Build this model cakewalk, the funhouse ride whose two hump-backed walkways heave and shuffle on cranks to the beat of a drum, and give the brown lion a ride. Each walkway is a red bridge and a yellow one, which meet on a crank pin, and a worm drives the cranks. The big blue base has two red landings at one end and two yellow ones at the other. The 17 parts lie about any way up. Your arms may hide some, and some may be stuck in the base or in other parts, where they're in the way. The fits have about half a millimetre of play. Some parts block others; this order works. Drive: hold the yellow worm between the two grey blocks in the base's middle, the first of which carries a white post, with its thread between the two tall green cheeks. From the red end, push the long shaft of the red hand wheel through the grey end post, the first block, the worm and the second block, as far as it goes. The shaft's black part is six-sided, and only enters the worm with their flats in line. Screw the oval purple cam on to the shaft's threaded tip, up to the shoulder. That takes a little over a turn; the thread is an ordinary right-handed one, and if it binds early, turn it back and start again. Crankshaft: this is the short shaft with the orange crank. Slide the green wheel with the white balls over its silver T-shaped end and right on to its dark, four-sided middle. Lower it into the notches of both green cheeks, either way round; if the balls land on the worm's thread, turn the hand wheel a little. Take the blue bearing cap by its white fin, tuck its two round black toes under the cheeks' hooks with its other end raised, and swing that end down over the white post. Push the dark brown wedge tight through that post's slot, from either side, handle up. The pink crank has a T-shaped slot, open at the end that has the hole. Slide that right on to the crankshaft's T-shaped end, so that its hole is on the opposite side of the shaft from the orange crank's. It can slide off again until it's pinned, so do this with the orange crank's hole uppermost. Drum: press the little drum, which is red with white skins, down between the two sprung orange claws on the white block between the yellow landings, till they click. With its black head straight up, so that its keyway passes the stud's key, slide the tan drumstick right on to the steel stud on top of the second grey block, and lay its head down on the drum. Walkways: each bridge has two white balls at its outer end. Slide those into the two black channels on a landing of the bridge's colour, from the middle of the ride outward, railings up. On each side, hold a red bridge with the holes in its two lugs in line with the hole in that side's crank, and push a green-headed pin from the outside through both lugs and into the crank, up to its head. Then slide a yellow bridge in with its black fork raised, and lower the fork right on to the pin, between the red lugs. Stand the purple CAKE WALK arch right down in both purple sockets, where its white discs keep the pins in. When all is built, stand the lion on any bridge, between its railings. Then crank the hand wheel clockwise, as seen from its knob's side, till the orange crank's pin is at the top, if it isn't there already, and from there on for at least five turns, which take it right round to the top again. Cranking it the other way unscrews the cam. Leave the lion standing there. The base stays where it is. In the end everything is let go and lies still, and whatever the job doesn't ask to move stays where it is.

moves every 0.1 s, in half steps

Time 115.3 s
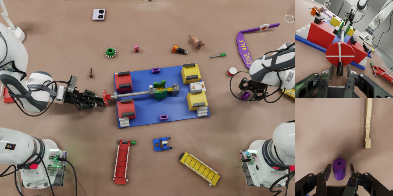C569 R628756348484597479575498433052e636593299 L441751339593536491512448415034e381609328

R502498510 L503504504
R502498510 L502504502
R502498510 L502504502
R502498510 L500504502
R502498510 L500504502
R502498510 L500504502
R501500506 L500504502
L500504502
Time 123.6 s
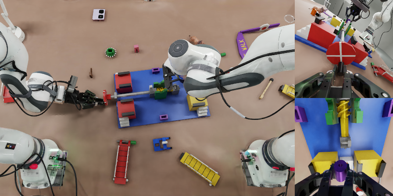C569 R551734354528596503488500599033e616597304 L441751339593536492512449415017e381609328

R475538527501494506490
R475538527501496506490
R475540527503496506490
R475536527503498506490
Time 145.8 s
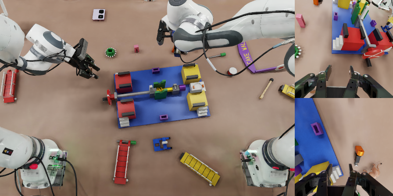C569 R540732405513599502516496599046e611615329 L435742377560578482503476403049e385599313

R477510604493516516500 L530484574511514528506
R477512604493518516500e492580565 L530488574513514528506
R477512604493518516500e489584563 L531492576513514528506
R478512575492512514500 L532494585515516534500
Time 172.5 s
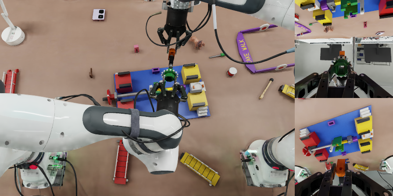C569 R524684371494588453599500488025e611607319 L521678339512522597401501512036e411599275

L505506513
L505506513
L505504513
L505504513
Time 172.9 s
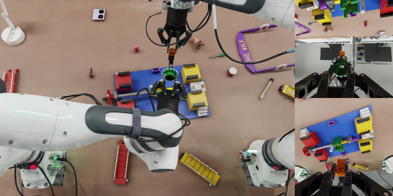C569 R524684371494588453599500488025e611607319 L521679341512522597401500512036e412599275

L502504512
L502504510
L501502508
L501502506
L501502506
L501502506
L501502506
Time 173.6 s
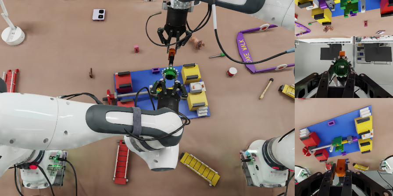C569 R524684371494588453599500488025e611607319 L522679342512522597401500512036e412599275

L501502504
hold
hold
hold
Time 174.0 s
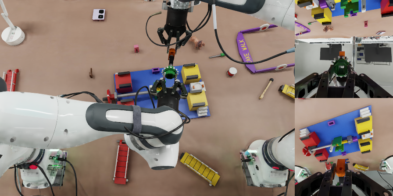C569 R524684371494588453599500488025e611607319 L522679342512522597401501512036e412599275

hold
hold
hold
hold
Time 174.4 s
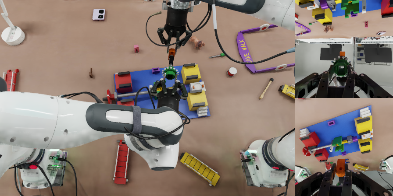C569 R524684371494588453599500488025e611607319 L522679342512522597401501512036e412599276

hold
hold
L501500504
L501502508
L500502510
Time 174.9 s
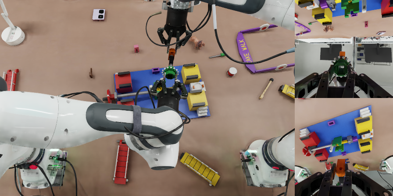C569 R524684371494588453599500488025e611607319 L522679342512522597401501512036e412599276

L500504512
L502504512
L504504511
L504504511
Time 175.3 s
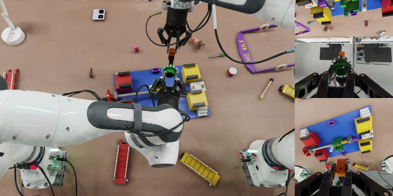C569 R524684371494588453599500488025e611607319 L522679344512522597401501512036e413600276

L504504511
L504506511
L503506514
L502506512
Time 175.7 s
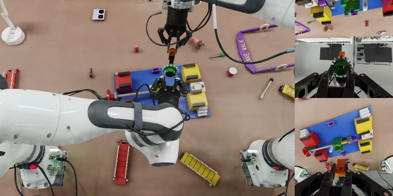C569 R525684371494588453599500487025e611607319 L522680345512522597401501512036e413600276

R496500499 L502504510
R495500497 L502504510
R495500497 L502504510
R495500497 L502504510
R495500497 L502504510
R495500497 L502504510
R495500497 L502504510
R495500497 L500504508
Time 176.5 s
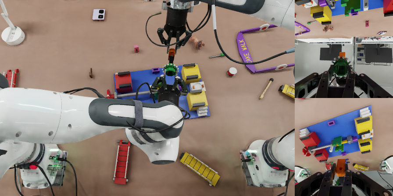C569 R524684370495588453599500488025e611607319 L522680347512522597401501512036e413600277

hold
R503500506 L500496492
R503500506 L502496487
R503500506 L500496488
R503500506 L500496490
R503500506 L501498494
R503500506 L502498498
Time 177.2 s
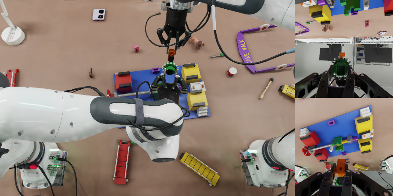C569 R524684370495588453599500488025e611607319 L522681348512522597401501512036e414600277

R503500506 L502500502
L501500504
L501500504
L499502504
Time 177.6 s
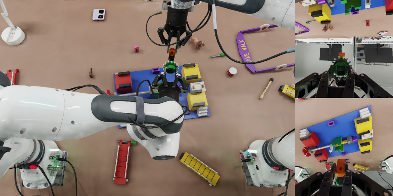C569 R525684371494588453599500488025e611607319 L523681350512522597401501512036e414600278

L498502502
L498502502
L498502502
L499502504
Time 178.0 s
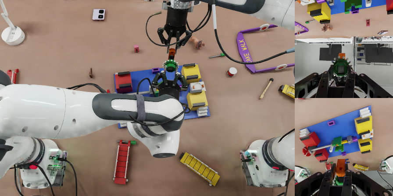C569 R525684371494588453599500488025e611607319 L523681352512522597401501512036e415601278

L499502504
hold
L499500496
L499498492
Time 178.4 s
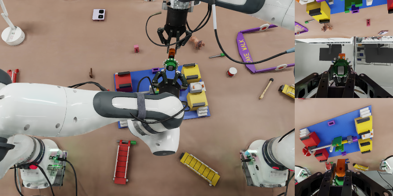C569 R524684371494588453599500488025e611607319 L523682353512522597401501512036e415601279

L498498490
L498498490
L498498490
L498498490
L498498490
L498498490
L498498490
L498498490
L498498490
L497498493
L497500493
L497500494
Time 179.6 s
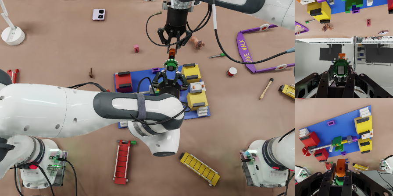C569 R525684371494588452599500488025e611607319 L523681352512522597401501512036e415601278

L495500497
L495500497
L495500497
L495500497
L495500497
L495500497
L495500497
L495500497
L495500497
L496500499
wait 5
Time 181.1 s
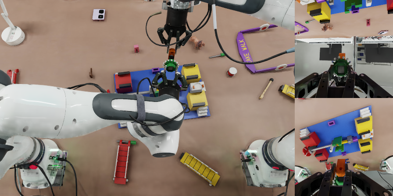C569 R524684371494588453599500488025e611607319 L523681352512522597401501512036e415601278

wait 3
L501502506
L500504510
L501504514
L502506520
L502506524
L503508528
L504508530
L504508530
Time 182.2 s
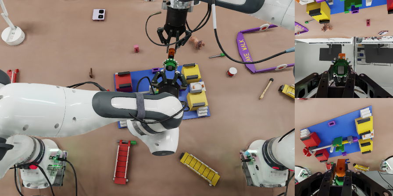C569 R524685371494588453599500488025e611607320 L523682353512523597401501512036e415601279

R502498498 L506508531
R504498497 L506506533
R504498497 L507506535
R504498497 L507508537
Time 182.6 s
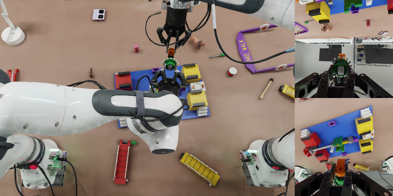C569 R524685371494588453599500487025e611608320 L523682354512523597401502512036e415601279

R503496495 L506506533
R503496495 L508506531
R505498495 L508506529
R505498495 L507506527
R506498497 L507506527
R506498497 L507506527
R506498497 L507506527
R506498497 L507506527
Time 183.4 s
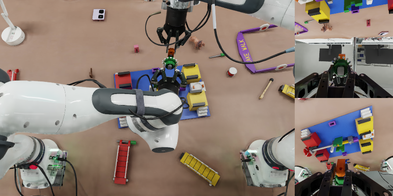C569 R524684371493588453599501487025e611608320 L523682355512523596401502512036e415601279

R505498495 L507506525
R505498493 L508506521
R505500493 L507504517
R505500493 L506504509
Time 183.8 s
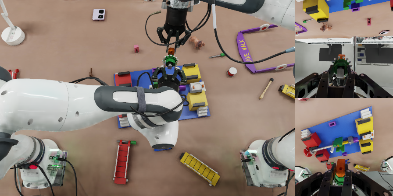C569 R524684372493588453599501487025e611608320 L523683358512522597401501512036e415601280

R505500493 L505502503
R505500493 L504500497
R504498491 L504500497
R504498491 L504500497
R504498491 L504500497
R504498491 L504500497
R504498491 L504500497
R504498491 L504500497
R503498493 L504500497
